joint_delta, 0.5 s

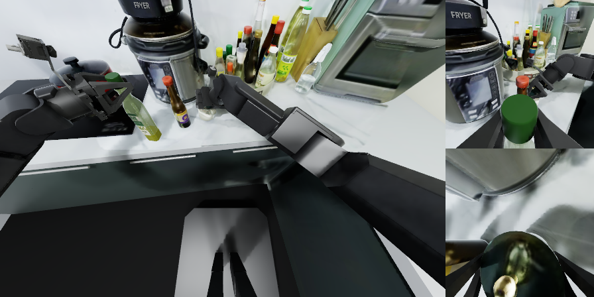R joints -49 4 56 -82 -57 -35 61, 638 95 63, 39 51 -77, 40 -84 -36, 76. L joints 1 -61 1 114 69 -21 -20, 516 273 232, 73 -68 -10, -68 -73 0, 28. Torso joints 63. Base. Camera 220 27 424, 50 0 -87, 0 -100 0

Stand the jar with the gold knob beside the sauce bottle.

R512500507506498499501524 L500500500500500500500472 B500500500
